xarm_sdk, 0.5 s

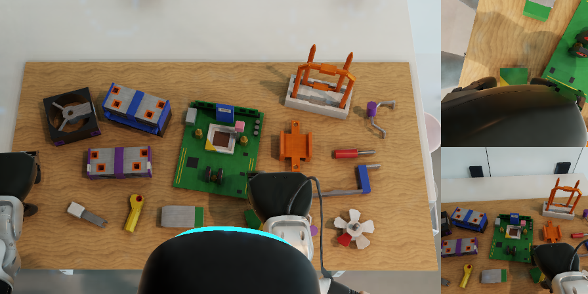R 233 -34 32, -9 24 -97, 93 36 0, 41, tips -31 59 136, -31 106 128, -56 40 57. L 243 324 20, 3 1 -100, 100 8 3, 33, tips 3 64 132, 5 104 135, 43 42 57. Camera 0 0 859, 38 4 -92, 9 -100 -1
right.set_servo_cartesian([232.9, -34.0, 32.2, 179.9, -15.1, 111.2])
right.set_gripper_position(366)
right.move_thumb(-31.1, 58.8, 136.2)
right.move_index(-31.2, 106.3, 127.8)
right.move_middle(-56.3, 40.4, 56.8)
left.set_servo_cartesian([243.2, 323.8, 19.5, 178.5, -0.3, 94.7])
left.set_gripper_position(293)
left.move_thumb(2.8, 63.5, 131.8)
left.move_index(5.4, 103.7, 135.1)
left.move_middle(43.5, 42.1, 57.0)

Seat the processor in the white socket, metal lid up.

right.set_servo_cartesian([231.3, -32.3, 29.1, 179.9, -15.2, 111.5])
right.set_gripper_position(425)
right.move_thumb(-31.0, 59.7, 136.1)
right.move_index(-31.1, 106.1, 127.8)
left.set_servo_cartesian([243.2, 324.0, 19.7, 178.5, -0.3, 94.7])
left.set_gripper_position(262)
left.move_thumb(3.0, 63.0, 131.9)
left.move_index(5.6, 104.6, 135.3)
